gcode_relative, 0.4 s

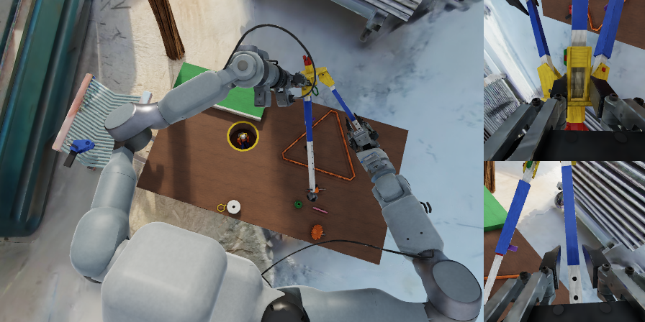R 630 -308 432, 80 47 -38, 60 -64 48, 28. L 658 -130 511, 40 -58 -71, -2 77 -64, 22. Camera 115 -83 1541, 23 7 -97, 30 -95 0

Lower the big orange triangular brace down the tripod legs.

T1 G91 G1 X-39.0 Y-18.9 Z8.6 A-2.6 B3.6 C2.6 S28.9
T2 G91 G1 X-0.6 Y-0.6 Z-0.5 A0.0 B0.0 C0.0 S0.0
